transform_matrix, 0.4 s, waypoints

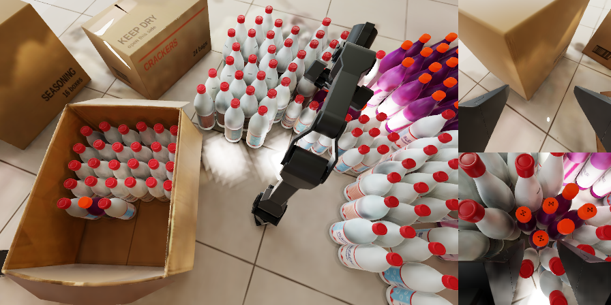R 306 -673 213, 30 -39 -87, -79 -61 1, 42. L 348 397 287, 76 0 -64, 0 -100 -1, 86. Camera -72 -260 757, 39 -8 -92, -18 -98 1
right matrix: 0.532 -0.793 0.297 0.306 -0.688 -0.609 -0.395 -0.673 0.494 0.005 -0.869 0.213; gripper: 0.042
left matrix: 0.645 0.000 0.764 0.348 -0.004 -1.000 0.004 0.397 0.764 -0.005 -0.645 0.287; gripper: 0.086

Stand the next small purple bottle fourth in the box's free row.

right matrix: 0.529 -0.796 0.295 0.307 -0.689 -0.606 -0.397 -0.677 0.495 0.007 -0.869 0.208; gripper: 0.043
left matrix: 0.645 0.000 0.764 0.348 -0.004 -1.000 0.003 0.397 0.764 -0.005 -0.645 0.287
